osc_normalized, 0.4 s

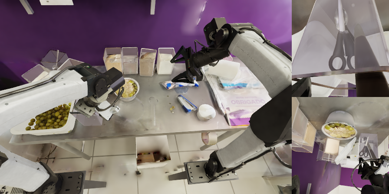R 356 -173 232, 17 71 -68, -98 11 -13, 95. L 276 187 136, 33 46 -82, -86 50 -7, 66. Camera -23 -9 623, 54 -8 -84, -8 -100 4

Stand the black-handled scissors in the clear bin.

[0.000, 0.000, 0.000, 0.000, 0.000, 0.000, -0.93, -0.026, 0.024, 0.067, 0.041, 0.035, 0.004, -0.33]
